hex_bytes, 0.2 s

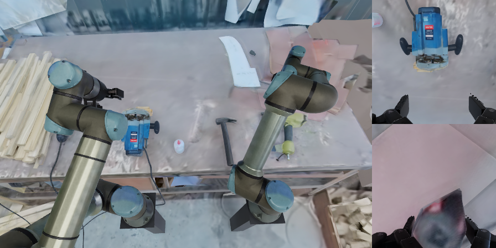R 579 1058 911, 0 100 -1, -57 1 82, 74. L -333 658 545, 0 88 47, -100 0 -1, 88. Camera 1080, -2 85 53, 100 3 0

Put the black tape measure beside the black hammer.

81980971B8008008009D5800800800800800800000
